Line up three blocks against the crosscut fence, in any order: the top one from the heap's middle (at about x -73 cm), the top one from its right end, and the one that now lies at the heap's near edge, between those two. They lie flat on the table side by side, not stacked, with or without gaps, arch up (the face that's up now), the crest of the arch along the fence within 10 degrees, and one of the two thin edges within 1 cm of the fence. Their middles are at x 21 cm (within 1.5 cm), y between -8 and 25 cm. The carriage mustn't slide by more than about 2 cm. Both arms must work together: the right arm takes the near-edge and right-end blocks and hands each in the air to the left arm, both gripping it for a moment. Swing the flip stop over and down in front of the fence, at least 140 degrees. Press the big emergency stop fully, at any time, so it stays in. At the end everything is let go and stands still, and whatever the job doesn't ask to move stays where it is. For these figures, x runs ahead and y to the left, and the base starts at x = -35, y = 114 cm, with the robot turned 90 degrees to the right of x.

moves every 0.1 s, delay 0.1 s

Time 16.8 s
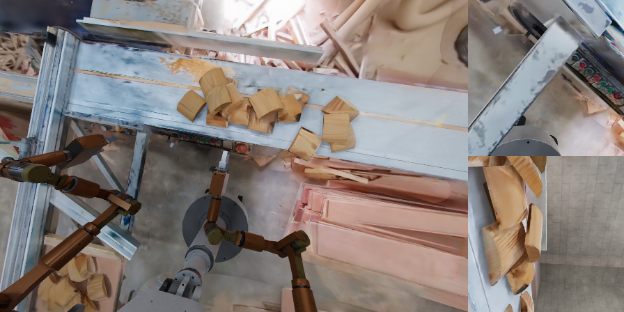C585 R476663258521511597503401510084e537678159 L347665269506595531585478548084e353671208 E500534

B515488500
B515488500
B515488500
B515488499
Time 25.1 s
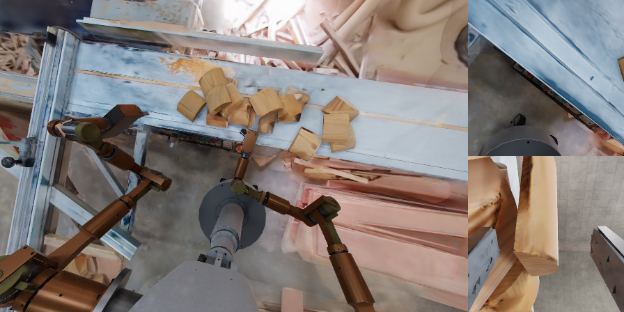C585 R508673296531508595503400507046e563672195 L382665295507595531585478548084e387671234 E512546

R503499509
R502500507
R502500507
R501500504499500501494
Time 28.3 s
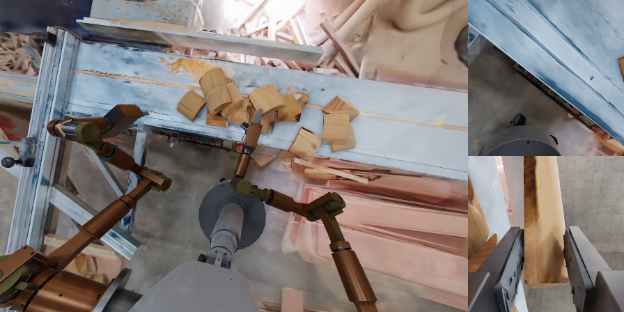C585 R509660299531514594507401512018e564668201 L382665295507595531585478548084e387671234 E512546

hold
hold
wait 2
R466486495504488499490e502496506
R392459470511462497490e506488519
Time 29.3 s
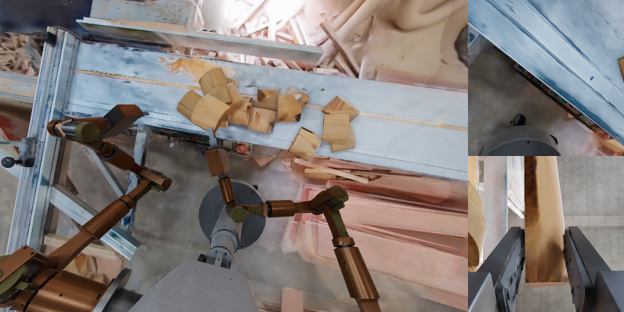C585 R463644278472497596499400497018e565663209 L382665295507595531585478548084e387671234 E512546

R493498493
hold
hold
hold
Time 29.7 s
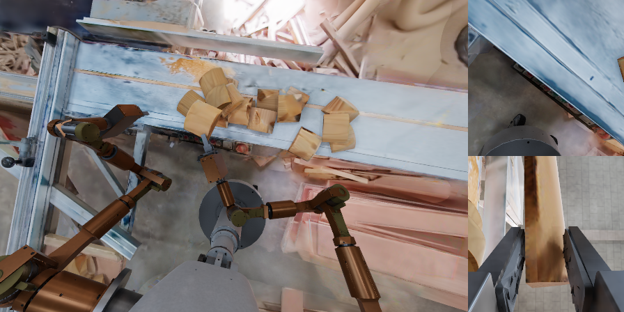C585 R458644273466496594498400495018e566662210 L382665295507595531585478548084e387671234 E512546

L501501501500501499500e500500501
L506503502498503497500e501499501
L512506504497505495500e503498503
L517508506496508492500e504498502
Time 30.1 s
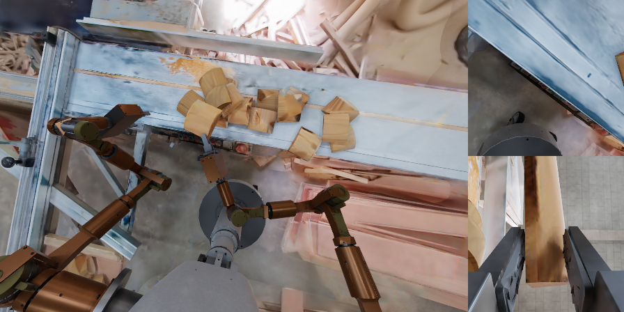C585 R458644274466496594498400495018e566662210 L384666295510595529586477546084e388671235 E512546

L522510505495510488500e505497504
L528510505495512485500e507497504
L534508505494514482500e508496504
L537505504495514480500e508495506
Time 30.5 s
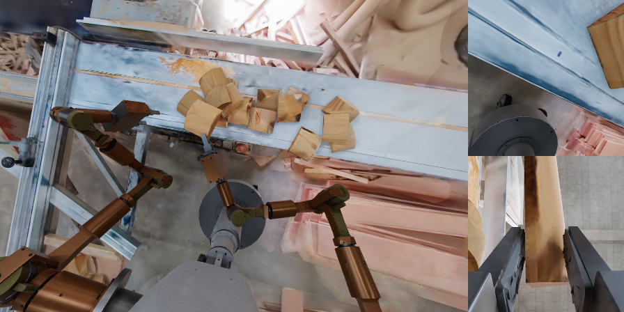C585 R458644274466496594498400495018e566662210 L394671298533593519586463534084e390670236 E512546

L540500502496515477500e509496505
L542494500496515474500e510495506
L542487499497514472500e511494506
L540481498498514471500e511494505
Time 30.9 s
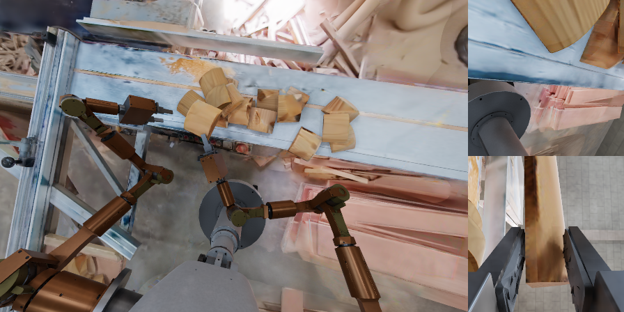C585 R458644274466496594498400495018e566662210 L412670298566575502574435519084e394667238 E512546

L537475497499513470500e511494505
L532469497500511470500e511494505
L526466496501510470500e510494504
L519465497501508472500e509495504
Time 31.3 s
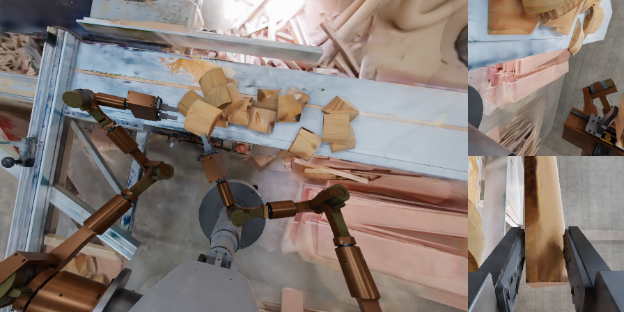C585 R458644274466496594498400495018e566662210 L427658297591539487540409508084e398665240 E512546

L513467498501506475500e508495504
L508469498502505477500e508495503
L505474499502504482500e506496503
L502481500501503487500e504497502
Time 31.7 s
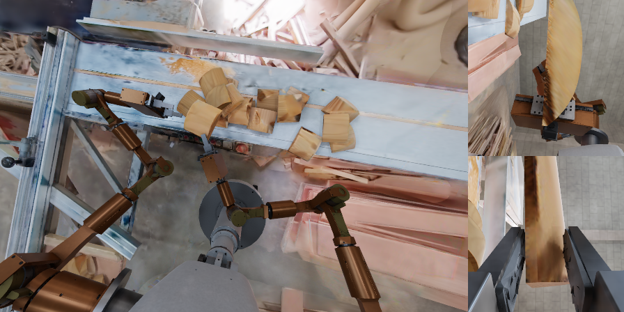C585 R458644274466496594498400495018e566662210 L432645296598505479506400504084e402663242 E512546

L500489500500501492500e503498501
L500496500500500497500e502500500
hold
hold
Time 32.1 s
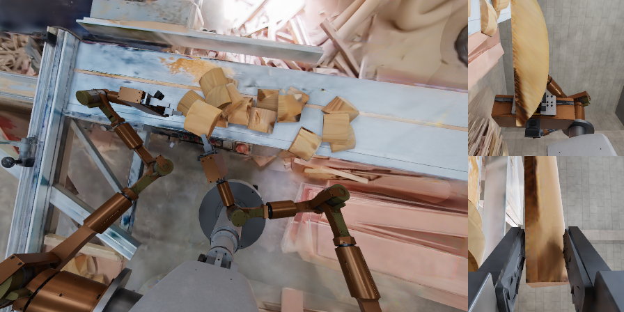C585 R458644274466496594498400495018e566662210 L432641296597496477496400503084e403662242 E512546

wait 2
L505501498500500499493
L511502496500500500493
Re498515481 L513503496500500500487e493511487
Re497520474 L513503496500500500487e488514486
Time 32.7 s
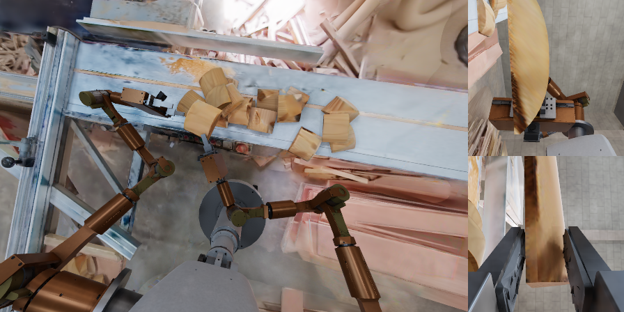C585 R458643274466496594498400495018e566662210 L436641295597495477495400503075e404663240 E512546

R502503501 L512505495500500500490
L512505496500500500493
Re495517475 L511503497e495507490
Re494519471 L511501497e493508490
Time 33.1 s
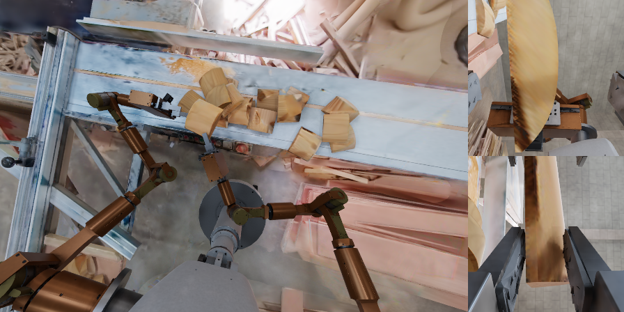C585 R459643275466496594498400495018e566665205 L441642294597495477495400503062e403666236 E512546

R501503500 L512501496
L513500496
L513499497
Re496510483 L511499497e494506492
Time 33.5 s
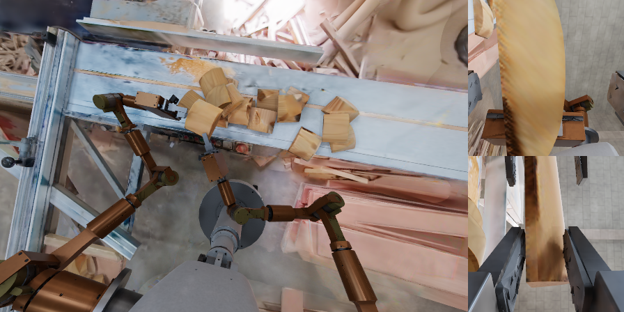C585 R459644274466496594498400495018e565669200 L446643293597495477496400503062e402668233 E512546

Re496509485 L509500497e489508492
L507502498
L504501499
hold
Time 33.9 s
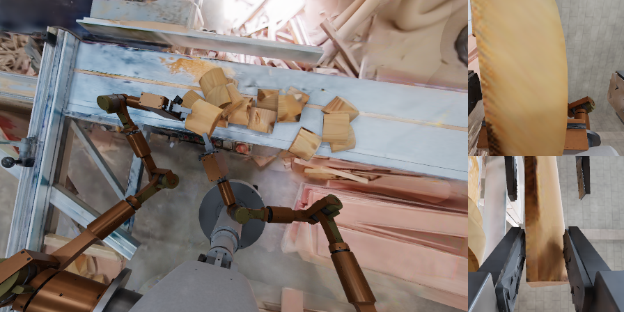C585 R459644274466496594498400495018e564671197 L450642292597495477495400503062e401670231 E512546

L500500500500499500493
L500500500500499500493
L500500500500500500487
L500500500500500500487
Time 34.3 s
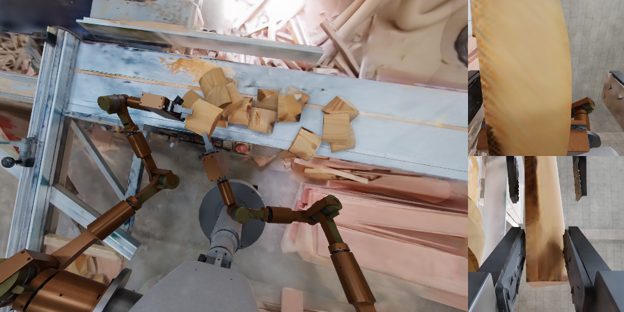C585 R459644274466496594498400495018e564671196 L450643292597495477495400503053e401670231 E512546

L500500500500500500487
L500500500500500500487
L500500500500500500487
L500500500500500500487
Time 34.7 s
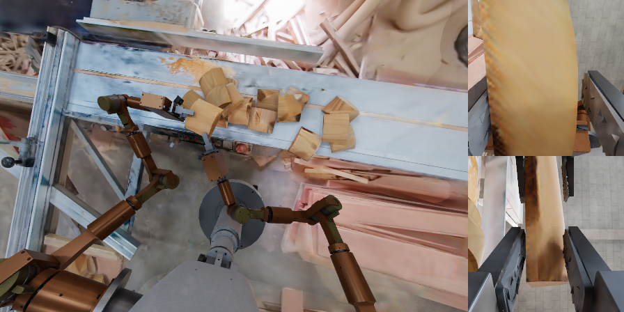C585 R459644274466496594498400495018e564671196 L450643292597495477496400503033e401670231 E512546

L500500500500500500487
L500500500500500500487
L500500500500500500493
L500500500500500500493
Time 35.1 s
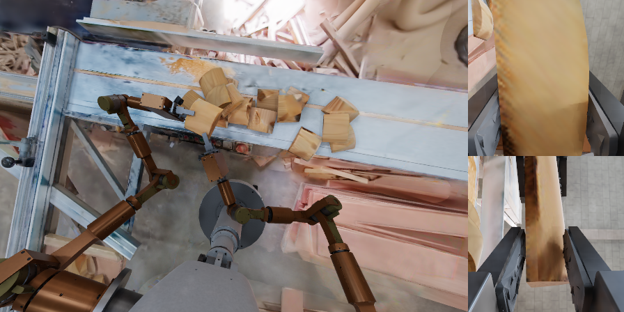C585 R459643274466495594498400494018e564671196 L450643292597495477496400503028e401670231 E512546

L500500500500500500493
hold
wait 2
R500500500500500500534
R500500499500500500534
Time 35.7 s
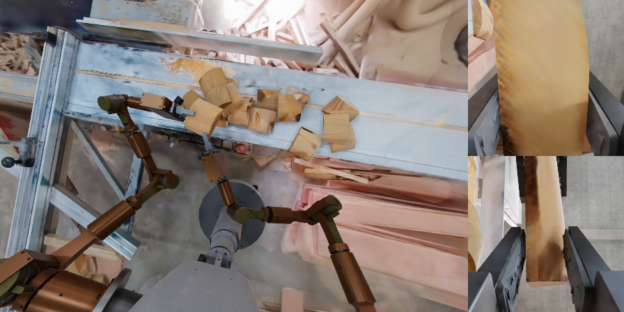C585 R459643274466495594498400494026e564671196 L450643292597495477496400503028e401670231 E512546

R500500499500500500517
hold
hold
hold
R501497498500500500517 L498494501
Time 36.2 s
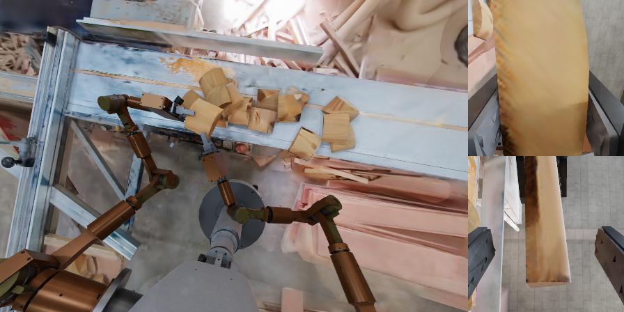C585 R459643274466496594498400494051e564671196 L450643292597495477496400503028e401670231 E512546

R502494495500500500517 L496489501
R502493495 L495487501e484504503
R502494495 L495487501e480505503
R502494495 L495488502
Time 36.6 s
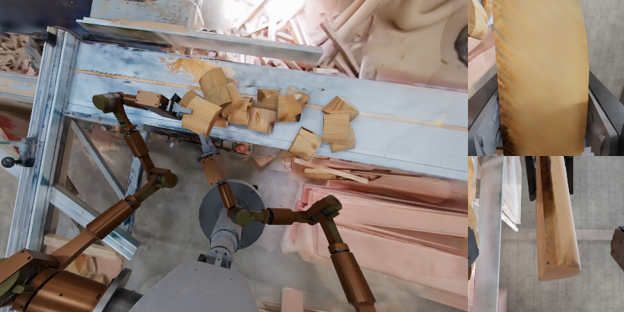C585 R459641272466495594498400494068e564671196 L449638292597495477496400503028e398670232 E512546

R502493495 L496488501
R502494496500500500517 L498493501
R501496496500500500517 Le485505499
R501497497 Le481506498
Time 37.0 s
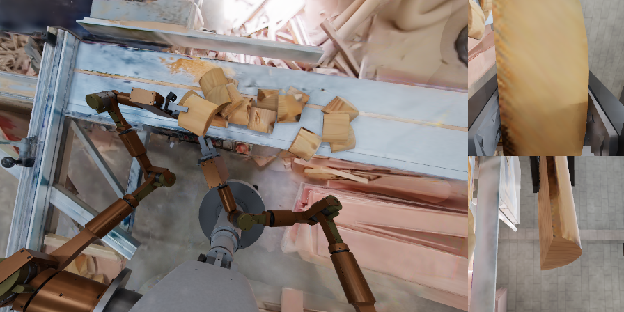C585 R460638270466495594498400494083e564671196 L448634292597495477496400503028e396670233 E512546

R501497498 L499502499
R501497498
R501498498
R501498498 Le483504499
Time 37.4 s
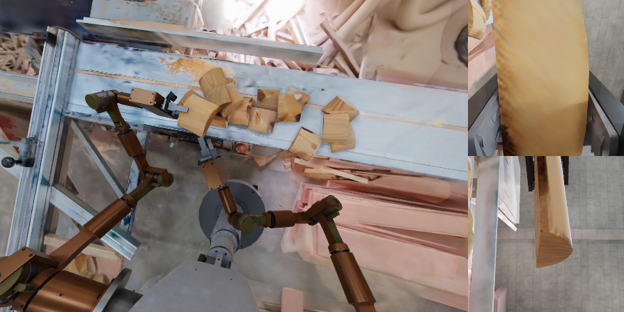C585 R460637269466495594498400494084e564671196 L448635292597496477496400503028e391671233 E512546

R501498498 Le480505499
R500498498 L499502500
R500498499
R501498499
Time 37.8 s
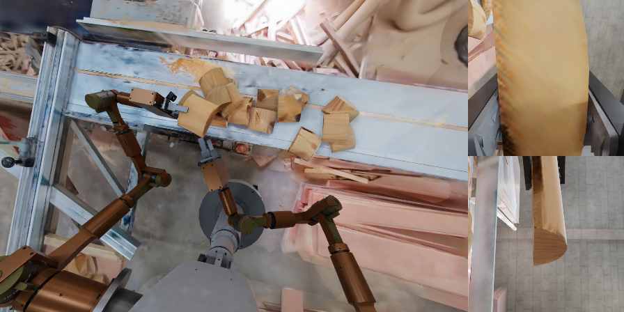C585 R461636269466495594498400494084e564671196 L448635292597496477496400503028e387672233 E512546

R501498499 Le482504499
R501499499 Le481504499
R501499498
R500498498
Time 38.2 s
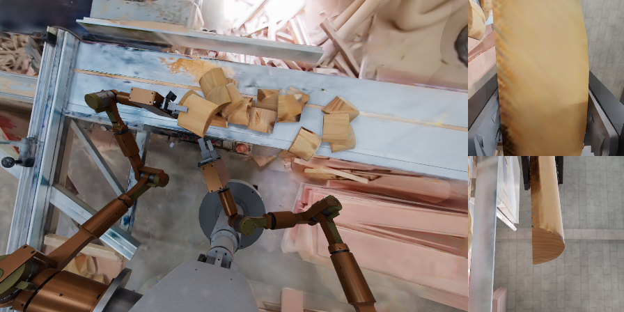C585 R461635268466495594498400494084e564671196 L447635292597496477496400503028e384673233 E512546

R500498499
R501498499 Le484502499
R501498499 Le483502499
hold
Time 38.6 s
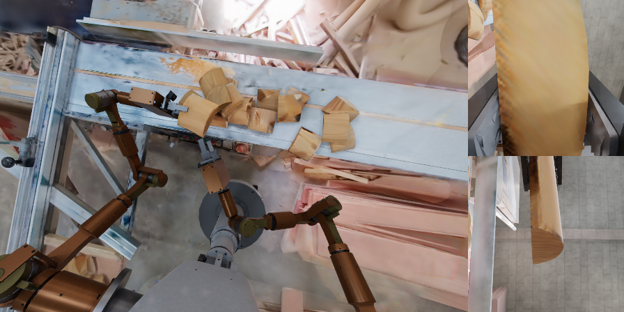C585 R461634267466495594498400494084e564671196 L448634292597495477496400503028e382673233 E512546

hold
hold
hold
hold
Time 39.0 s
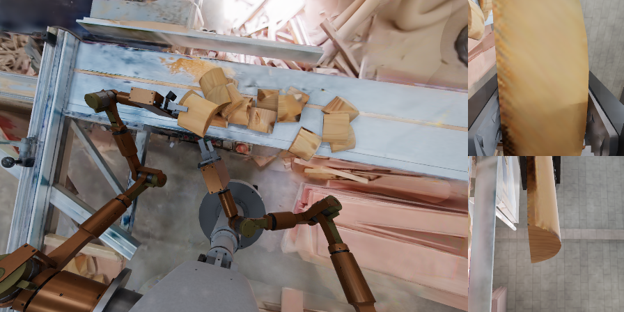C585 R461634267466495594498400494084e564671196 L448634292597495477496400503028e380673233 E512546

hold
L499502504499499500490e498500500
L495506517498495502490e496499502
L489513534496489505490e492498506
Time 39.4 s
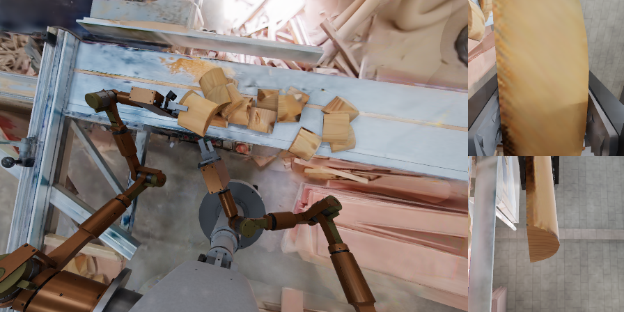C585 R461634267466495594498400494084e564671196 L447635294598496479497400504028e379673233 E512546

L481519551494484508490e489497508
L471524564493480510490e486495512
L459528574492476510490e483494513
L446531581491472511490e480493514
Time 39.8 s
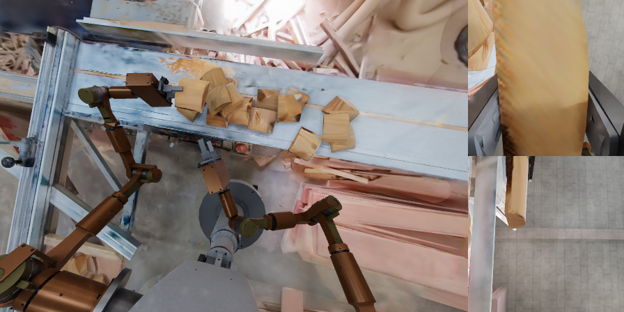C585 R461634267466495594498400494084e564671196 L437645318600508505507401514028e374671237 E512546

L431534585492470512490e478492515
L416534583493469512490e477490516
L402531579493467513490e475489516
L391527572494466513490e475488515
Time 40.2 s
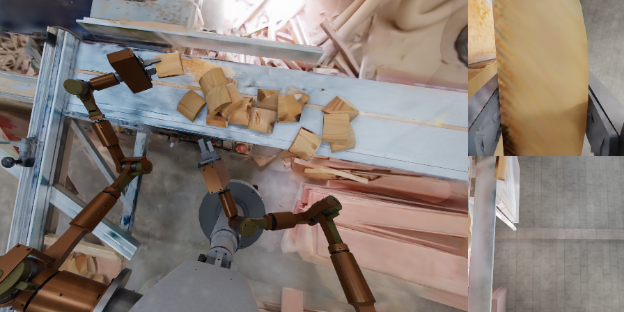C585 R461634267466495594498400494084e564671196 L404660353584528547514406531028e365668243 E512546

L384521562496467512490e475488514
L380516550497469512490e476487514
L380511538498471511490e477487513
L385505527499473511490e478488510
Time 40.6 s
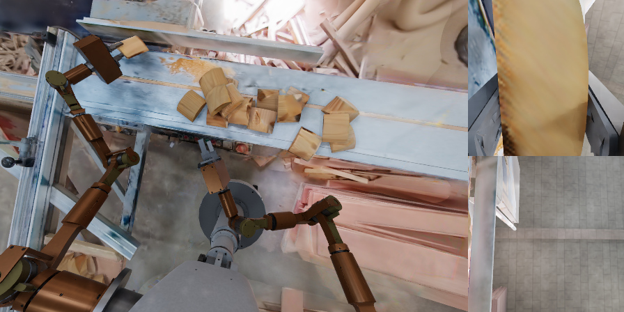C585 R461634267466495594498400494084e564671196 L354669378546544577512411544028e355663249 E512546

L393500518500475511490e479488509
L404496510501478510490e482489507
L419494504501483508490e484490507
L436494501500487506490e487491506
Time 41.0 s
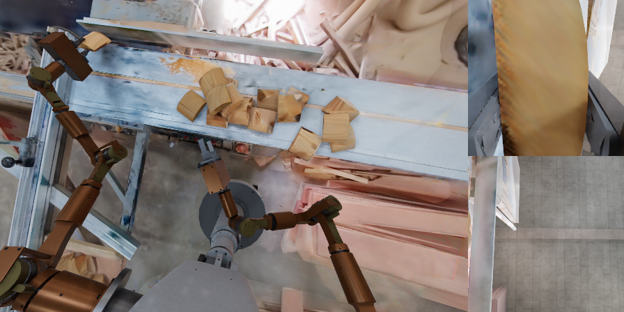C585 R461634267466495594498400494084e564671196 L310669384509548587510413547028e347658252 E512546

L454494500500490505490e491494504
L474496499501494503490e495497501
L491498499e498499500
hold
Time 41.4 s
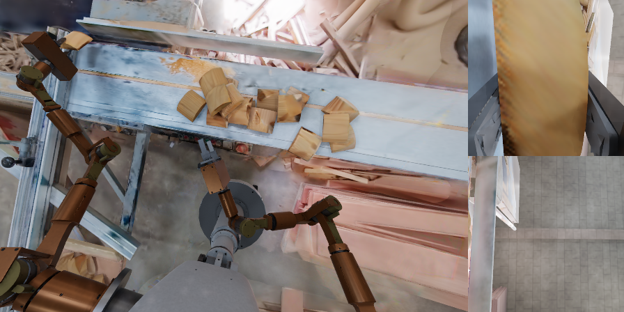C585 R461634267466495594498400494084e564671196 L293667384496548588509413548028e343656254 E512546

hold
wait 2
L497505502
L494511503
L493512503
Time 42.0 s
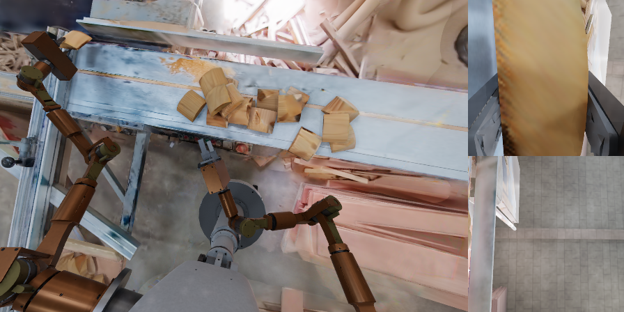C585 R461634267466495594498400494084e564671196 L292667385495547588509412547028e343655254 E512546

L493512503
L493511503
L494511503
L496507501
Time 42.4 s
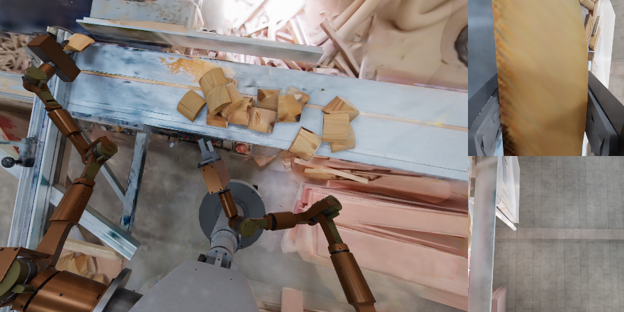C585 R461634267466495594498400494084e564671196 L289673386495547588509413548028e341655254 E512546

L495508501
L494511501
L496506500
L497505501
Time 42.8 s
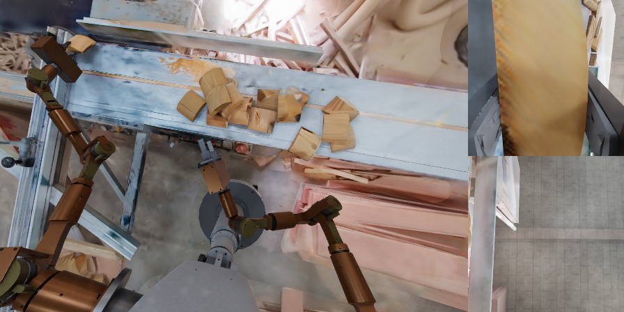C585 R461634267466495594498400494084e564671196 L288676387496547588509412547028e339654254 E512546

L496506500
L497506500
L498506500
L499504499499500501514
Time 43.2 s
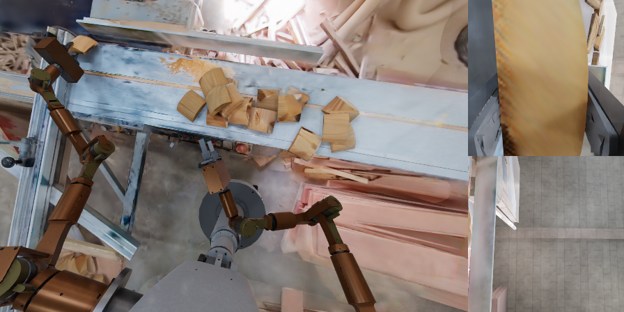C585 R462634267466495594498400494084e564671195 L289678388497547588509412547028e339654254 E512546

L498501499499500501507
L498500499
hold
hold
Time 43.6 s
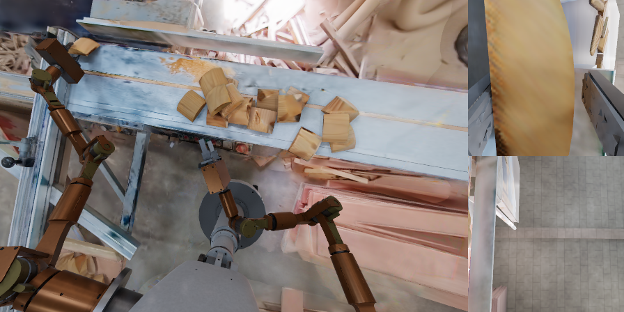C585 R462634267466495594498400494084e564671195 L288680387496548588510413548036e339654254 E512546

hold
hold
L499500500500500500521
L499500500500500500521
hold
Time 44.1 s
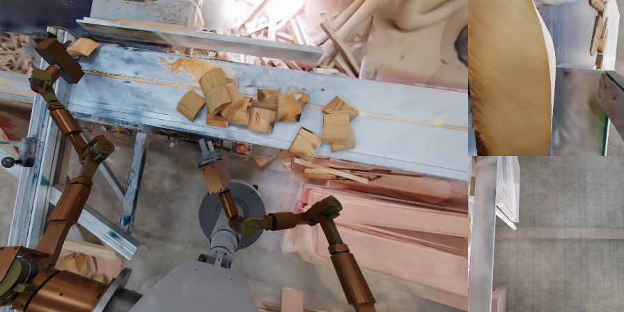C585 R462634267466495594498400494084e564671195 L287679387496548588510413548054e339654254 E512546

hold
hold
hold
L499500499500500500521
L499500499500500500521
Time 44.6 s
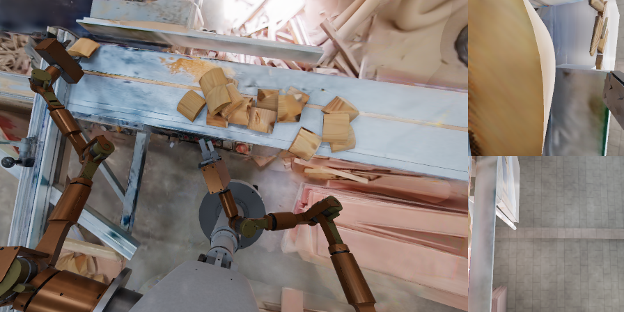C585 R462634267466495594498400494084e564671195 L287679387496548588510413548065e339654254 E512546

hold
hold
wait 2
L499501494
L499500488
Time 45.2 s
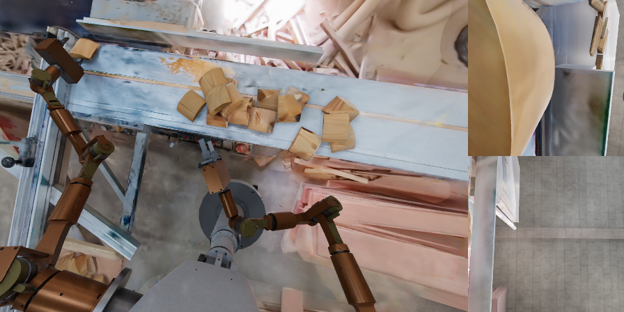C585 R462634267466495594498400494084e564671195 L287679387496548588510413548078e339654254 E512546

L499501485
L499502485
L499502486
L498501486
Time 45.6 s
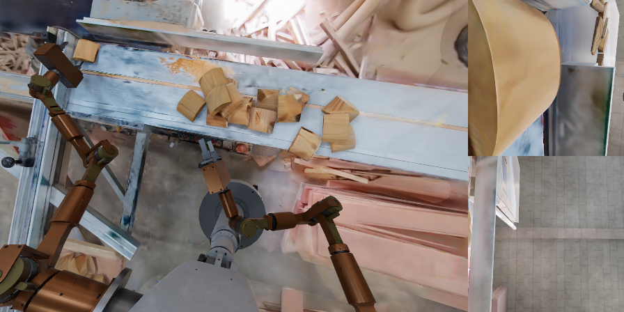C585 R462634267466495594498400494084e564671195 L287679381495548588510413548078e339658250 E512546

L499501491
L499497492
L499493490
L499493489
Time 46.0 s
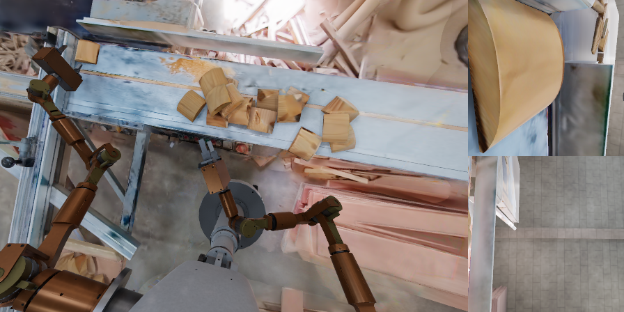C585 R462634267466495594498400494084e564671196 L286678377495548588510413548078e339660247 E512546

L499496492
L500493495500500500506
L500489496500500499506
L500487496
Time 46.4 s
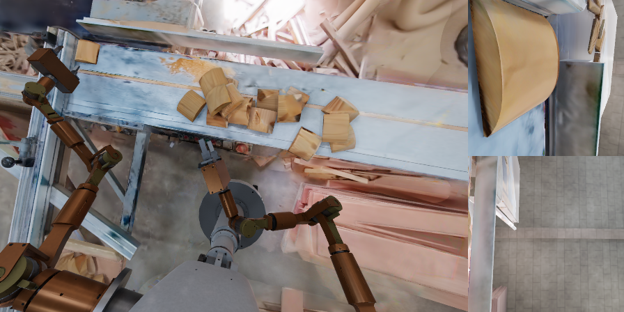C585 R462634267466495594498400494084e564671196 L286675374496548588509413548083e339662245 E512546

L500487496
L499487497
L499487497
L499490497
